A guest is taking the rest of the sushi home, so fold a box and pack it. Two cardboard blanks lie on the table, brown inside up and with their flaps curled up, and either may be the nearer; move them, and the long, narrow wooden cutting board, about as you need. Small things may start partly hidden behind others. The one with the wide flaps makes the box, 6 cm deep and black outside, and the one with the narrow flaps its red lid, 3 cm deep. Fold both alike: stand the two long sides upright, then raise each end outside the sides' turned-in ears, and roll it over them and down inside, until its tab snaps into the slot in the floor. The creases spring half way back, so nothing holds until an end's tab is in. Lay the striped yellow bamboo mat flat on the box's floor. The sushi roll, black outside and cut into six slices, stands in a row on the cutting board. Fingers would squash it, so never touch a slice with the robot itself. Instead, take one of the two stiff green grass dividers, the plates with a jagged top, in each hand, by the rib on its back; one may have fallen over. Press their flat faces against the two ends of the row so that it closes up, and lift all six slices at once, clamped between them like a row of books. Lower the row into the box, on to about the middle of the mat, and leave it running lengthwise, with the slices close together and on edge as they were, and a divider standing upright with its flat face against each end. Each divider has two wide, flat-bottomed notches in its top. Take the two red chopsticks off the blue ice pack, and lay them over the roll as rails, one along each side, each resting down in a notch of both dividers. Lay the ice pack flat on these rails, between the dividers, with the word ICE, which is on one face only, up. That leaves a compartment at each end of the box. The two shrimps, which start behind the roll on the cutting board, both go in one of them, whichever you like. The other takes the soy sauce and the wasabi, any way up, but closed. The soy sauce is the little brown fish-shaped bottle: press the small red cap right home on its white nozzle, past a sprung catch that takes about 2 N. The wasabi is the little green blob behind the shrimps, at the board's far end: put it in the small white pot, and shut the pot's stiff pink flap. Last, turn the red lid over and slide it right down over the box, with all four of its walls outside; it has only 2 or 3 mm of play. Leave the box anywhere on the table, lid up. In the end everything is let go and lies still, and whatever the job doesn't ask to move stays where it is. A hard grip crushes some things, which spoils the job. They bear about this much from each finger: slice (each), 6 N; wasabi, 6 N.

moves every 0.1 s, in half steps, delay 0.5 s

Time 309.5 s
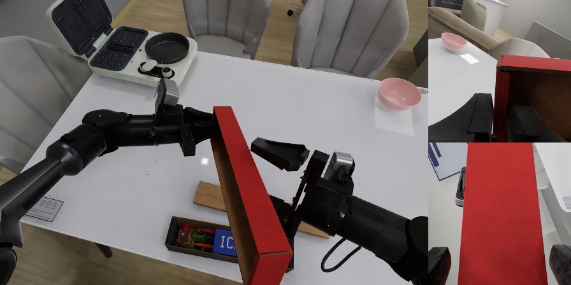C556 R513594294414512550490591460083 L507606328598516515520469407009

R479498478498490502500 L513494493
R479498478498490502500 L512494491
R479498478498490502500 L513494493
R479498478498490502500 L512494491
R479498478498490502500 L512494491
R479498478498490502500 L513494493
R479498478498490502495 L513494493
R479498478498490502495 L513494493
R479496478498490502494 L512494491
R479496480498492502494 L512496491
R479496480498492502494 L512496491
R479496480500492502494 L512496491
R479494480500492502494 L512496491
R479494480500492502494 L512496491
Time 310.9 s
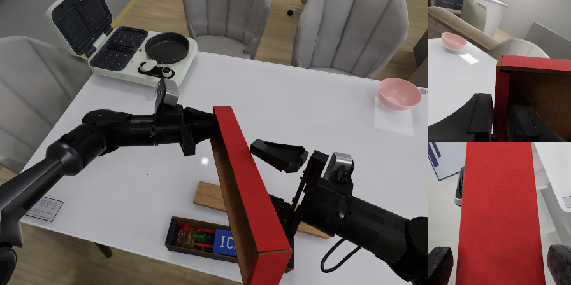C556 R513594294414512550490591460078 L507606328598516515520468407009

R481492480500492502494 L512496491
R481492482500492502494 L512496491
R481492482500492502495 L512498491
R481492482500492502500 L512498491
R481492482500492502500 L512498491
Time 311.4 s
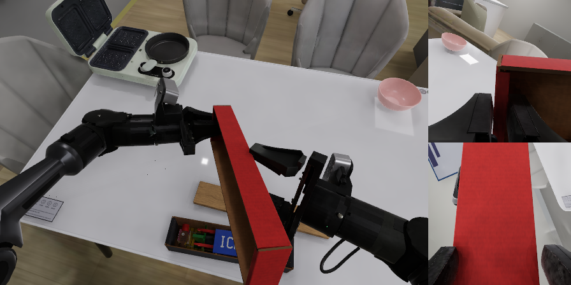C556 R513595293414513550490591459067 L507606328598515516520467408009

R481492482500492502500 L512498491
R481490482500492502500 L514498489
R481490482500492502500 L514498489
R481490482500492502500 L514498489
R481490482500492502500 L512498491
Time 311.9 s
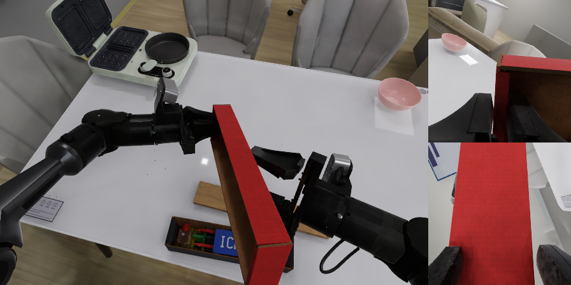C556 R512595293414513550490591459060 L507606328598515516520466408009

R481490482500492502500 L512498491
R481490482500492502500 L512498491
R481490482500492502500 L514498489
R481490482500492502500 L514498489
R481490482500492502500 L512498491
R481490482500492502500 L512498491
R481490482500492502500 L514498489
R481490482502492502500 L512498491
R481492482502492502500 L512498491
R481492482502492502500 L512498491
R482492484502492502500 L514498491
R484492483502492502500 L512498491
R496494484502492502523 L512498491
R505494487502492502523 L512498491
R512496489502492502513 L512498491
R513500493 L506496499
R521504503 L497496507
R525506509 L494496510
R527508510 L494494508
R529508510 L495494505
R529508510 L497494505
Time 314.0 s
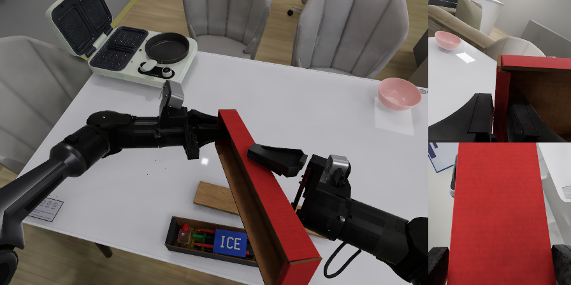C556 R512594290411511545490590458083 L509606326598516512517468407009

R525508509501504496500 L497494503
R518508508501504496500 L497496503
R514508507501504496500 L498496502
R512508506 L500496502
R510508506 L500496500
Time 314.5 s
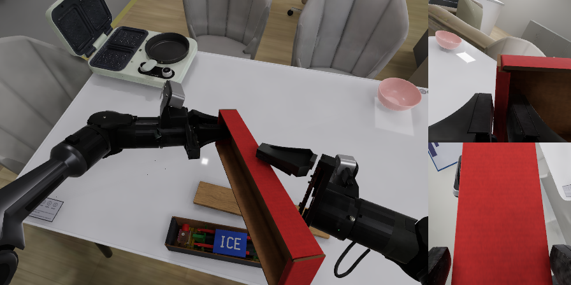C556 R515594291411510545489590458083 L509606326598516513518467407009

R510508506 L500496500
R509508504 L500496500
R507506505 L500496500
R503504503 L500496500
L500496502
L500496500
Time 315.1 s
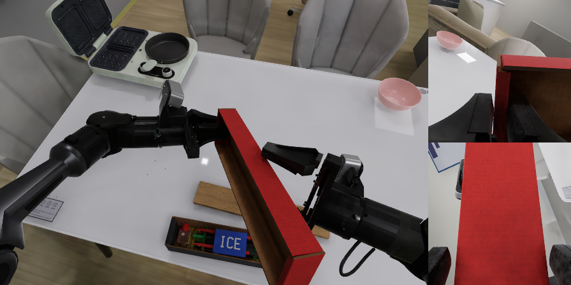C556 R517594291412510545489590458083 L509606326598516513518467407009

L500496500
L500496500
L500496500
R491500498 L500496502
R485498497 L500496500
R479498497
R476496493 L500496502
R478494493 L500496502
R480492492
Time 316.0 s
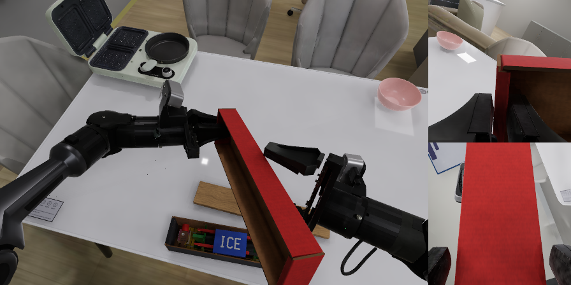C556 R518594292412511546490591459083 L509606326598516514518467407009

R484492491 L502496500
R484492491 L502496500
R484492491 L502496500
R483492489 L502496500
R488492491
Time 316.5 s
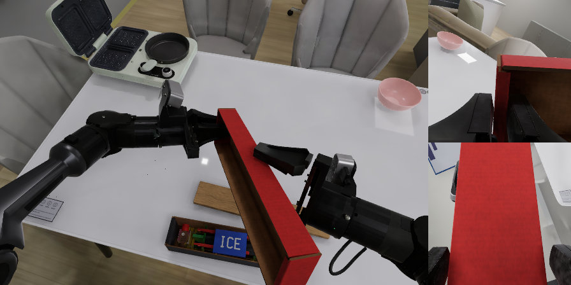C556 R514595292412512546491591459083 L509606326598516514518468407009

R492492492
R496492491
R498494490
R498494492
R498494490
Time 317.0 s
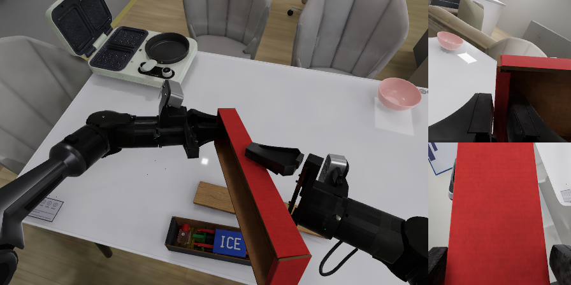C556 R511595292413512547491591459083 L509606326598516514518468407009

R498494492
R499496496
hold
L500496502
hold
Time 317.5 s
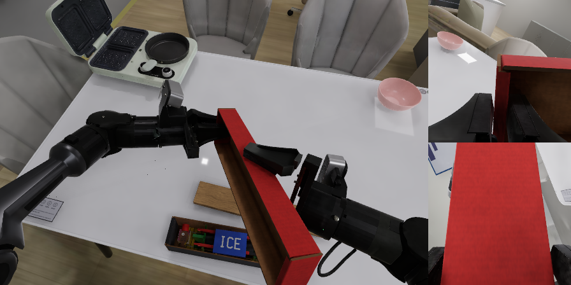C556 R510594291412512547491591459083 L509606326598516514518468407009

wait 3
R500500500500500500495
R500500500500500500495
R500500500500500500494
R500502500500500500494
R500502500500500500495
R500502500500500500495
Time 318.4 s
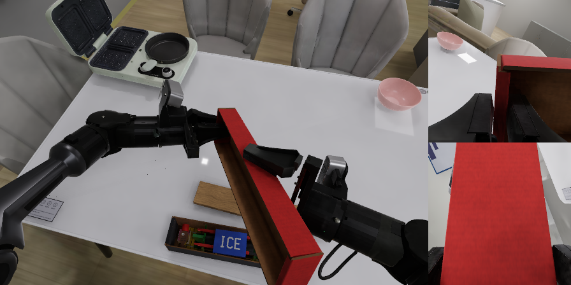C556 R510594290412512547490591459082 L509606327598516514518468407009

R500502500500500500507
hold
hold
hold
hold
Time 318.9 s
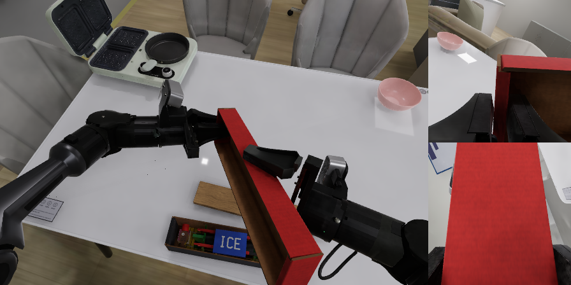C556 R510594290412512547490591459078 L509606327598516514518468407009

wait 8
L500498502498500498522
L500496502498500498522
L500498502500500498516
L500500500
hold
hold
hold
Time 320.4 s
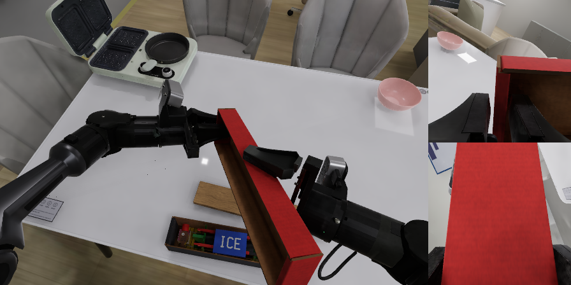C556 R510594290412512547490591459078 L509606327598516514518467407020

hold
hold
L453498492498496500500
L407496486498494502500
L371508491503476514500
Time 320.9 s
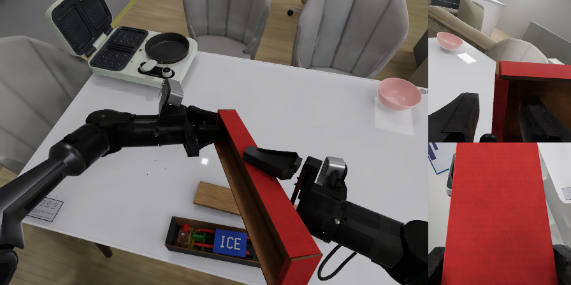C556 R510594290412512547490590459078 L509605327598515514518467407029

L361524493506462525500
L361550495507452537500
L360570499504446546500
R491512498515492484500 L357586502504444552500
R485528495526484471500 L355594502503444559500
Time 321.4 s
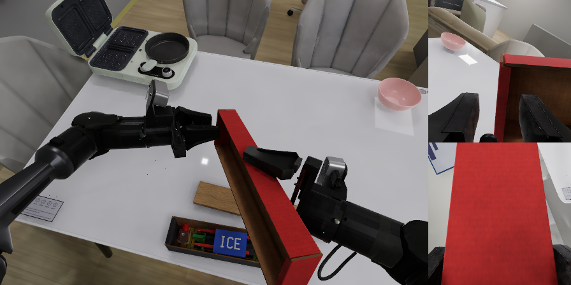C556 R510594290412512547490590459078 L500604326597514517521466408029

R480544494536476459500 L359596501500446562500
R478554493539472454500 L361594501497450560500
R477554491539470454500 L373590500496456556500
R479554488541470456500 L385584500496462554500
R481554490540468458500 L405578499493470551500
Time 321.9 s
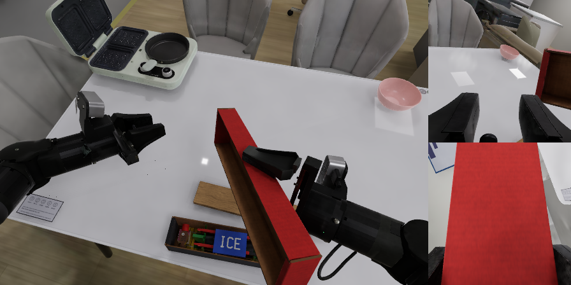C556 R510595290412513546494592462078 L473605327582521553557472423029

R486554491540468458500 L418570498492476547500
R488554491540466458500 L436562498491484543500
R490554492540466460500 L450558497491490541500
R492554492540464460500 L467552497490498537500
R494552493541464462500 L475548498492502535500
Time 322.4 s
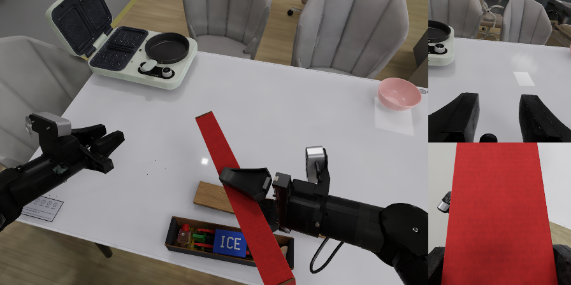C556 R508605290411529534527596490078 L450613329554532578584486448029

R497552495539464462500 L479546497491504533500
R499552494539462462500 L481546496491504533500
R503552495539462464500 L481546496489504531500
R505552495539460464500 L481546496489504531500
R507552496537458465500 L485544495489504531500
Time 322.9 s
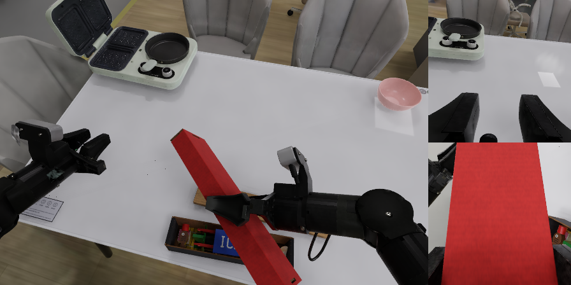C556 R507616289414545523550583526078 L442616329542535584590492458029

R508552498537458465500 L488538494490506527500
R510552500536458467500 L495532495493506522500
R513552501536456467500 L499524494494508518500
R515552503534456468500 L499516494497506515500
R515552503534454468500 L499512496496506511500
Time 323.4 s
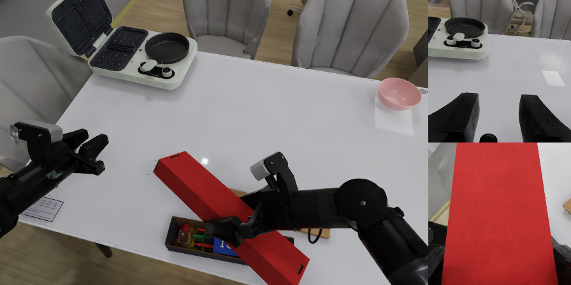C556 R508626290422561513555558561078 L440617329540537584591495459029

R513556501532458470500 L499506496500504508500
R511560502529460473500
R504564501520474481500
R496566501513486487500
R496554501508498492500
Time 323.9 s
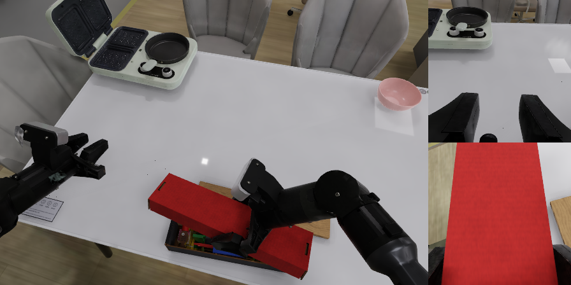C556 R510635291433574505539530587078 L439621329538543582591501458029

R498544500505502495500
R502528502503504495500
R504516501
R506510499
R506510499
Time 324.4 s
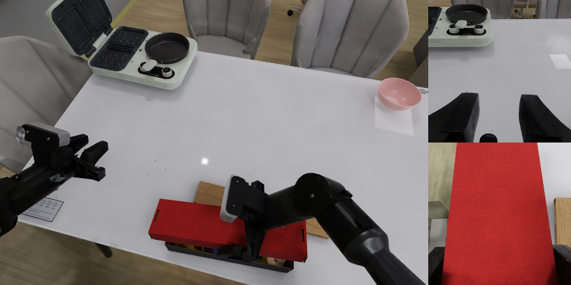C556 R510645291442581501520513597078 L439622328538544582590503457029

R506510499
R506510499
R506506501
R506502501
R504498501
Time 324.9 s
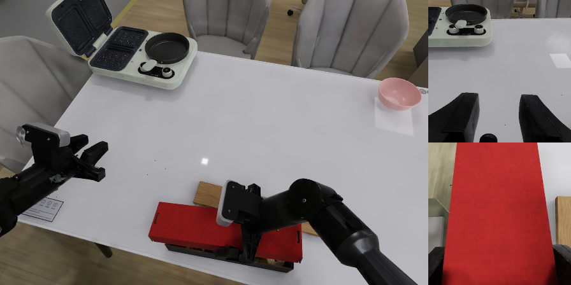C556 R509648292442582502520511597078 L439622328538544582590503457029

R504498501
R502496502
hold
hold
hold
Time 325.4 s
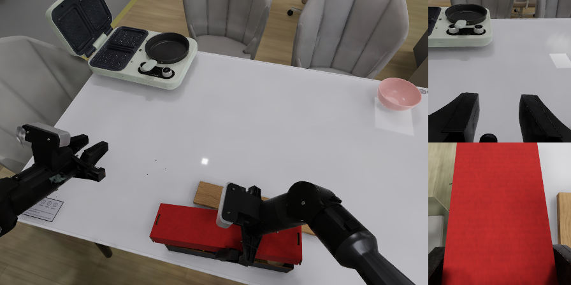C556 R509649291443582502521512597078 L439622328538544581590503457029

hold
R498508502498500502500
R498518502496500501500
R498526502
R498536502492500502500
R498538502490500502500
R498538502490502502500
R503530497496500501500
R510522491500500500500
R516514490504498499500
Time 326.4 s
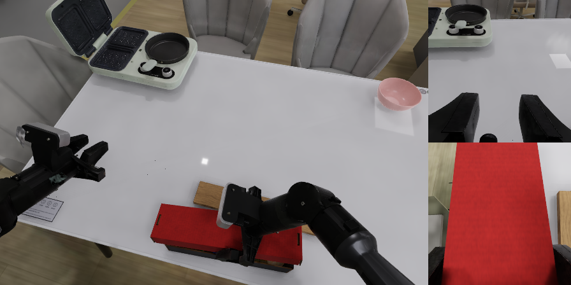C556 R509651291444583502521512597078 L439622328538544582590503457029

R520512487506498499500
R524512486506498499500
R524514486506498499500
R519516492512498499500
R512520497518496500500
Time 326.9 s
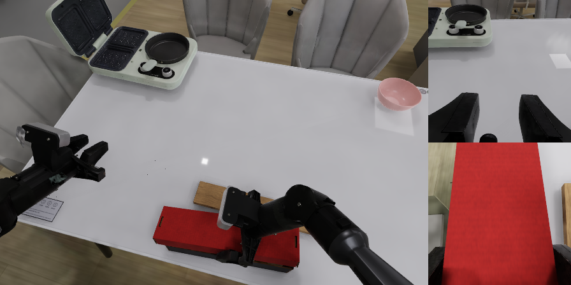C556 R510656291443582501522514597078 L439622328538544582590503457029

R508520498513498505500
R506520499508498508500
R506518499502498510500
R506518499503498512500
R506518499501498512500
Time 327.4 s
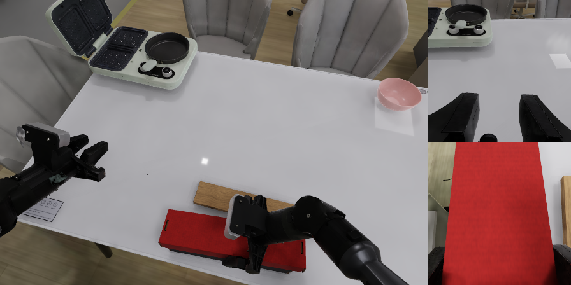C556 R513657290443582507521506598078 L439622328538544582590503457029

R504520499499500513500
R502524498498500509500
R502528498497500505500
R499528496
R499530496494498501500
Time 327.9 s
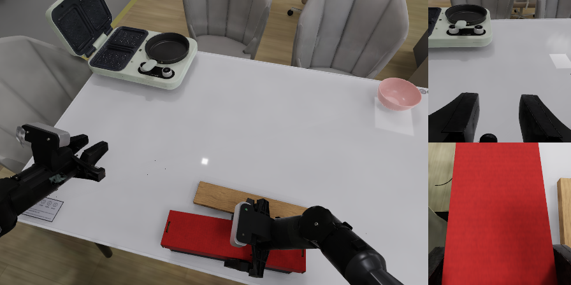C556 R514659290439578512520501598078 L439622328538544582590503457029

R501524496494498501500
R501524496494498501500
R499524494494498501500
R501522494494498501500
R501518494494498501500
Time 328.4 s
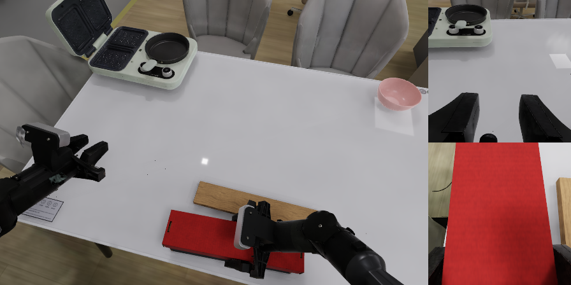C556 R514662290436575514520500598078 L439622328538544582590503457029

R501514494
R501512494
R501512494
R501512494
R501508494
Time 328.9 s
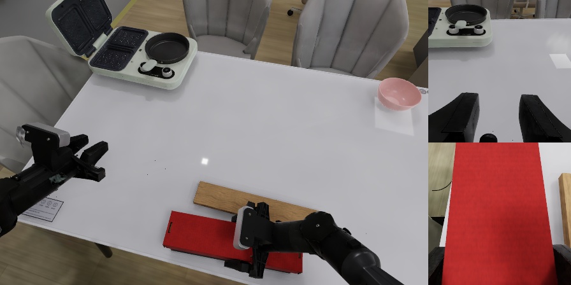C556 R514664291436575513520500598078 L439622328538544582590503457029

R501508494
R501506494
R501504494
R499502494
R499502496
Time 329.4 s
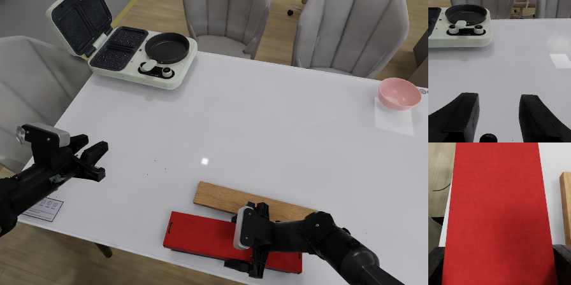C556 R514665291435575513520501598078 L439622328538544582590503457029

R499502496
R499500496
R499500496
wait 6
R500500498500500500514
R500500498500500500505
hold
R499496504
R499496504
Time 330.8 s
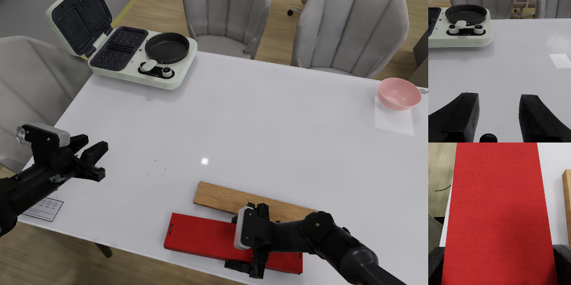C556 R514666290435575512520502598078 L439622328538544582590503457029

R499496504
R499496504
R499496504
R498472502
R498448502
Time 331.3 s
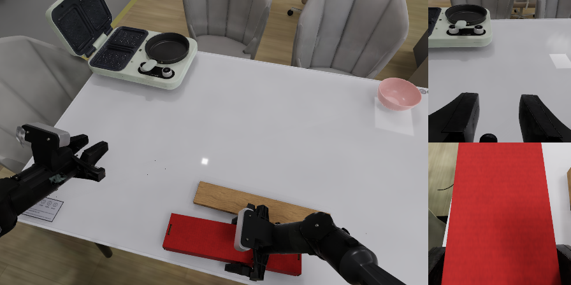C556 R514667289435575510519503598083 L439622328538544582590503457029

R524426505
R549414507
R582414510
R602418514
R572444510
R536468506
R509486504
R501492506
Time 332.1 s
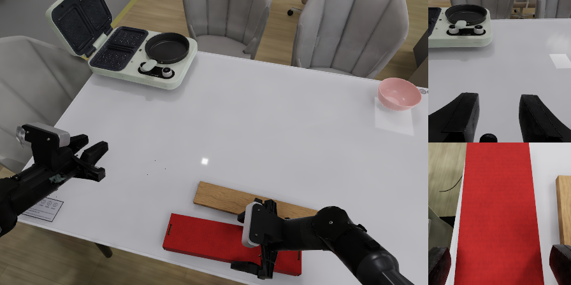C556 R519656289435575510520503598083 L439622328538544582590503457029

R500492508
R500492510
R502492508
R501494506
R501498504
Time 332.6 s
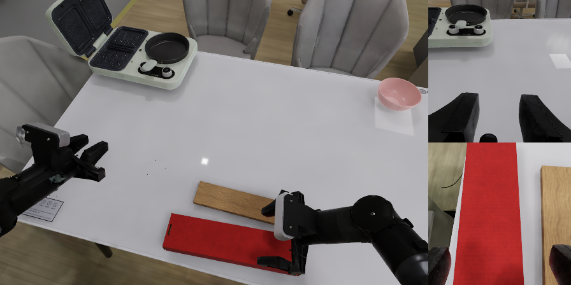C556 R530649290435576510519504598083 L439622328538544582590503457029

R498498502
hold
hold
hold
hold
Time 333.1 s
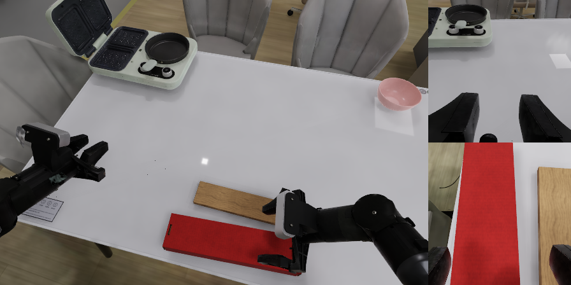C556 R530648291435575511519503598083 L439622328538544582590503457029

hold
hold
hold
hold
hold
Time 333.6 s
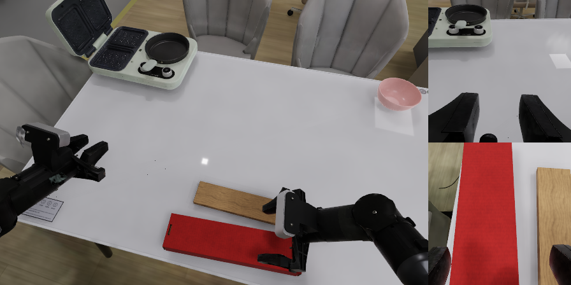C556 R530648291435575511519502598083 L439622328538544582590503457029

hold
hold
hold
hold
hold
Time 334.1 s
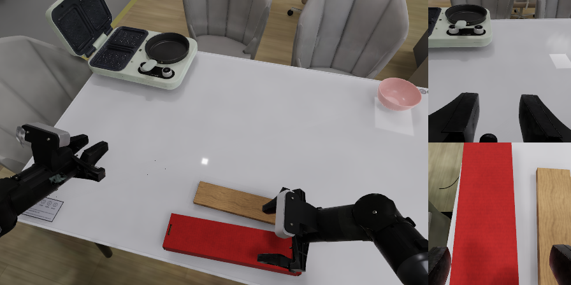C556 R530647291435575511520502598083 L439622328538544582590503457029

done
